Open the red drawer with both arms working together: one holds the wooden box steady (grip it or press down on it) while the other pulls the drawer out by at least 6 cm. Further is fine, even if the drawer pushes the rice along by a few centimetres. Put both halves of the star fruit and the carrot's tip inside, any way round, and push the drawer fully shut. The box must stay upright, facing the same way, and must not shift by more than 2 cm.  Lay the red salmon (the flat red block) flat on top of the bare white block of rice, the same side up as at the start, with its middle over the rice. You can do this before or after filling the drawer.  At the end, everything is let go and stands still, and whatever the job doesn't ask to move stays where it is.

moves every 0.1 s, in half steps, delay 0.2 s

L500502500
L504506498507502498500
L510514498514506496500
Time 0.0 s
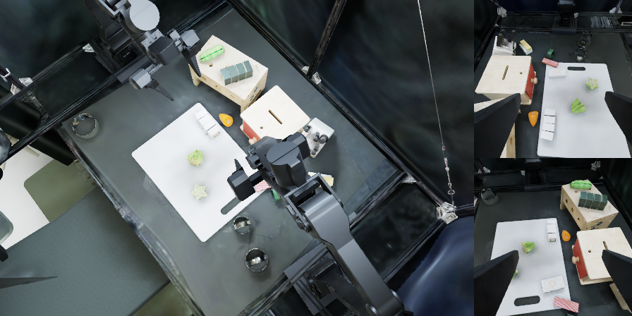C574 R510694306457563564583500556086 L472694345555563445428501430086

L514520496518510495500
L517526496524514494500
L520532496531518492500
L523538498535520491500
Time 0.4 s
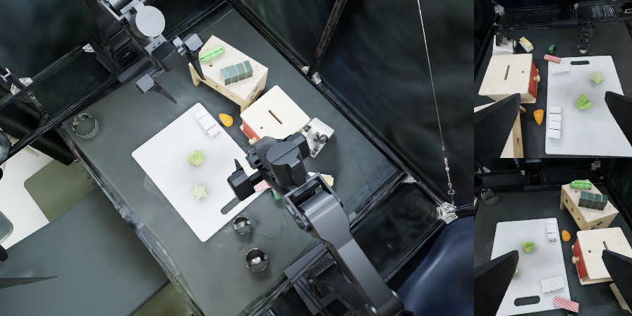C574 R510694306457563564583500556086 L474697344553567448425510435086

L525546498539524492500
L527548497541526493500
L525552498543530493500
L526556501545534494500
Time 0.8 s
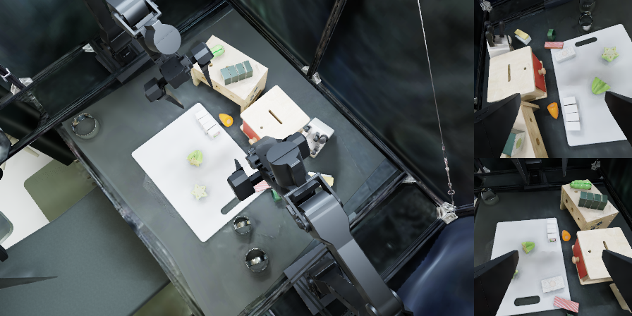C574 R510694306457563564583500556086 L479706343550576458417528452086

L526558501546538495500
L526560504547540498500
L524562505547542501500
L522564506546544503500
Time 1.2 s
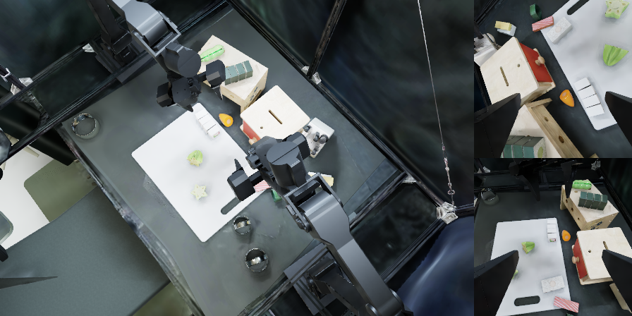C574 R510694306457563564583500556086 L483718343543586472410540485086

L520564507544544504500
L518562510541544504500
L516560512539544507500
L515558513536542510500
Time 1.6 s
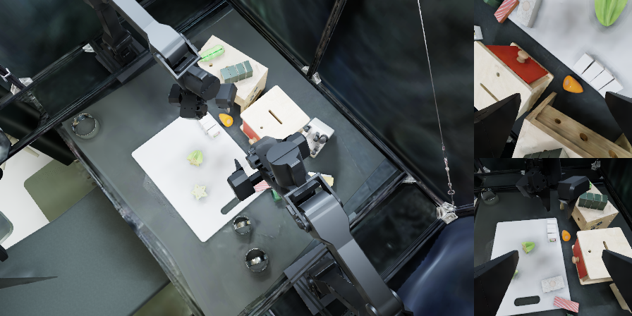C574 R510694306457563564583500556086 L487731345534593487410536525086

L514552512533542511500
L509548511530540511500
L508546512528536511500
L506540511522532511500
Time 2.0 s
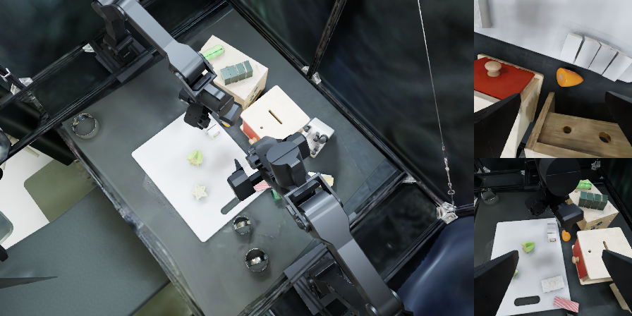C574 R510694306457563564583500556086 L489743347525597501420520557086

L505532510518526510500
L503526508515522508500
L503520505510516506500
L503510503505510504500
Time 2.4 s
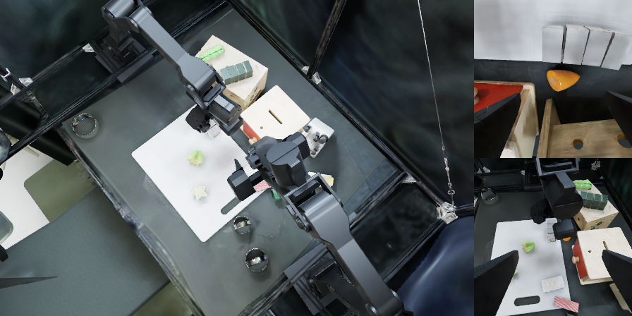C574 R510694306457563564583500556086 L489751350519598511434505575086

hold
hold
hold
hold
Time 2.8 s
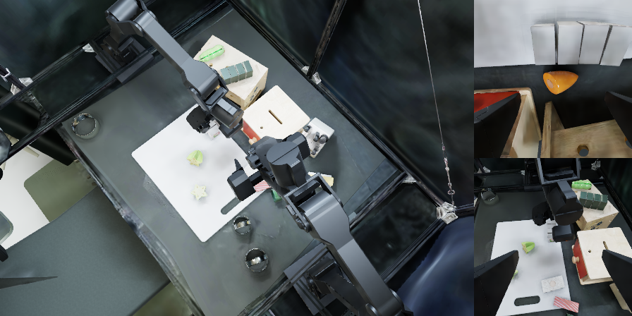C574 R510694306457563564583500556086 L490753351517598513438500579086

hold
L500502500500500500480
L500508500497498500480
L500510500496498502491
L498510499495500503508
L500510500
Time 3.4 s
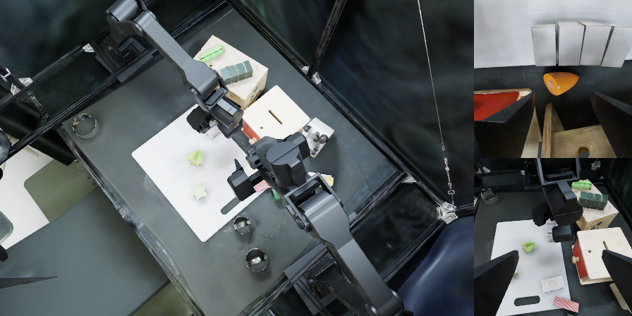C574 R510694306457563564583500556086 L490754350517598512438501578062

L500510500496500502500
L499510502
L497510500497500503500
L500508500497500503500
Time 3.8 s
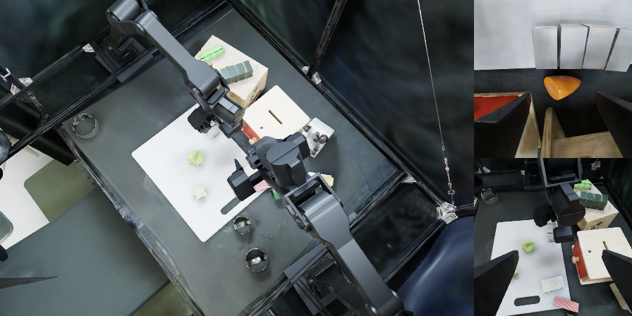C574 R510694306457563564583500556086 L490756350515598509437502578065

L498510499495500503500
L499512502
L500512500496500502500
L500508500496500502500
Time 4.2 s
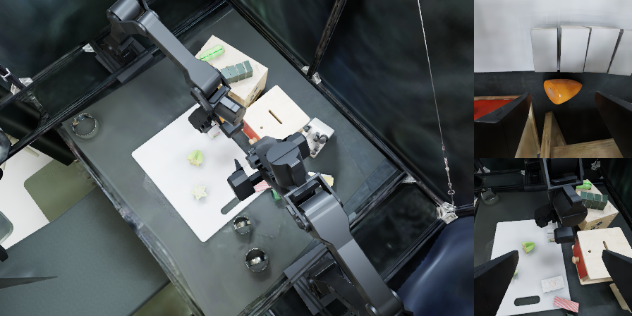C574 R510694306457563564583500556086 L489758350514599507437503578065

L498510499496500505500
L498510499
L498508499
L500506500496500502500
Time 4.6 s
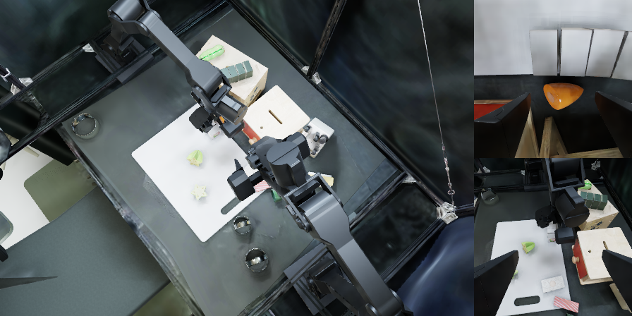C574 R510694306457563564583500556086 L489760350512599504437505577065

L498510499
L498510499496502505500
L498508499
L500506500497500503500
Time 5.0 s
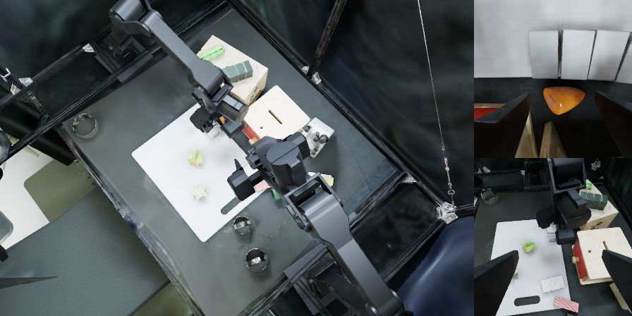C574 R510694306457563564583500556086 L489761350510599501437505577065

L498506499496500502500
L498510499497502503500
L498508499
L501506498497502503500
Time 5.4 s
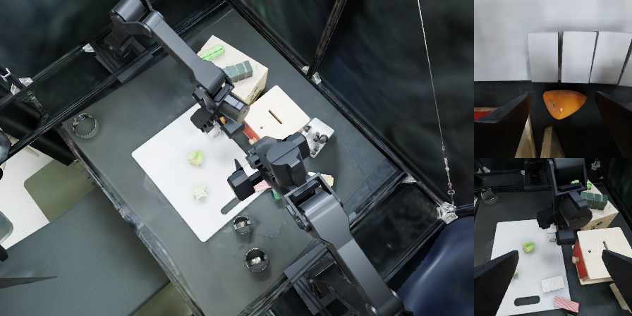C574 R510694306457563564583500556086 L489763350508600499437506577065

L500508497495502503500
L500508497
L500508494497500503500
L500508494499502504500
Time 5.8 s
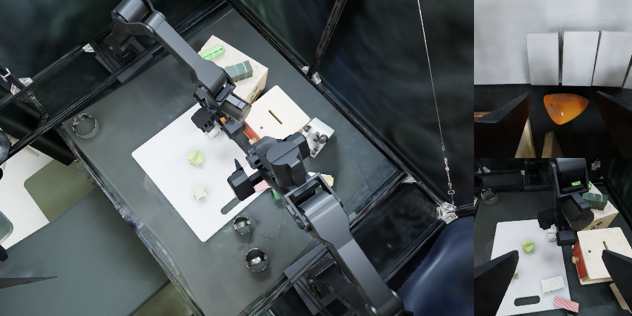C574 R510694306457563564583500556086 L489764349506600497437506578065

L501504496
L504502495
L505504494499500502500
L504502495
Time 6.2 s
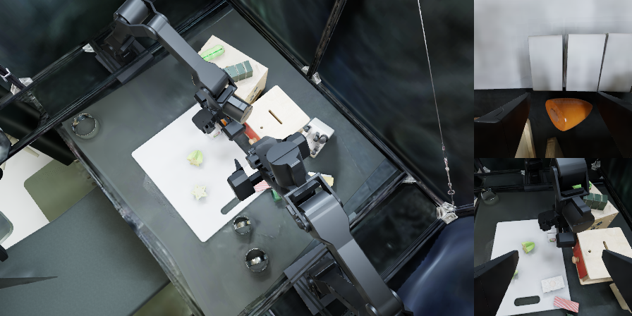C574 R510694306457563564583500556086 L489765348504600496438506578065

L504502495501502498500
L505502497504502495500
L505502497
L507500501505502494500
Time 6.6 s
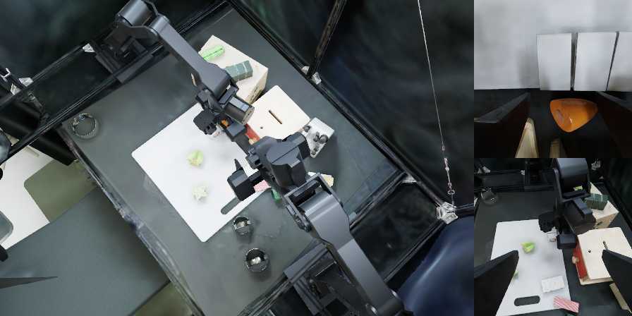C574 R510694306457563564583500556086 L490765347504600496438506578065

L508500499508502491500
L507502501508500491500
L507502501509498489500
L507502504512498489500
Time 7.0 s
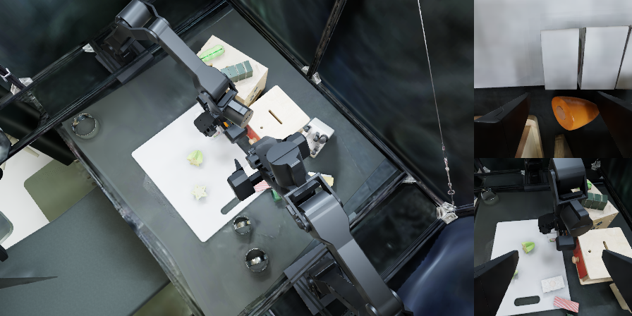C574 R510694306457563564583500556086 L492766347509600500440506580065

L507502504512498489500
L509502502509500492500
L510502504509500492500
L510500501508500494500
